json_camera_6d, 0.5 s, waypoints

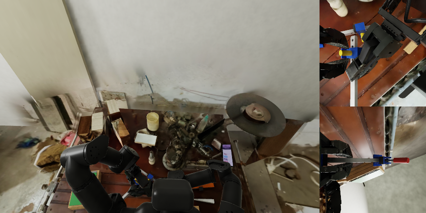R -192 545 1046, -92 29 26, -37 -85 -37, 12. L -151 479 1064, 5 69 73, -72 52 -45, 27. Camera 1226, 1 -68 -74
{"right": {"position": [-0.192, 0.545, 1.046], "rotation": [-0.110, 0.437, -0.893, -0.371, -0.852, -0.371], "gripper": 0.012}, "left": {"position": [-0.151, 0.479, 1.064], "rotation": [0.687, 0.506, -0.521, -0.725, 0.523, -0.448], "gripper": 0.027}}

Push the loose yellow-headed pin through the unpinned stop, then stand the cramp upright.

{"right": {"position": [-0.192, 0.546, 1.046], "rotation": [-0.110, 0.437, -0.893, -0.370, -0.852, -0.371], "gripper": 0.000}, "left": {"position": [-0.152, 0.448, 1.033], "rotation": [0.688, 0.507, -0.519, -0.724, 0.525, -0.447], "gripper": 0.028}}
